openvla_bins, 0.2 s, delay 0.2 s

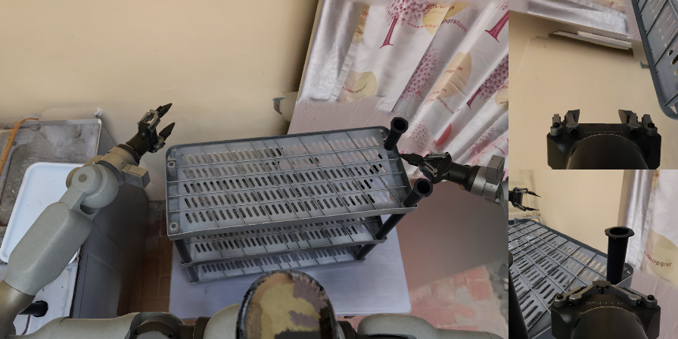R 406 -38 1102, -77 -33 54, 58 -72 38, 0. L -222 -145 1077, 46 -63 63, -2 70 71, 63. Camera 1510, 2 -45 -89

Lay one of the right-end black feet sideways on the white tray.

128 128 128 128 128 128 0 180 119 129 108 157 129 159
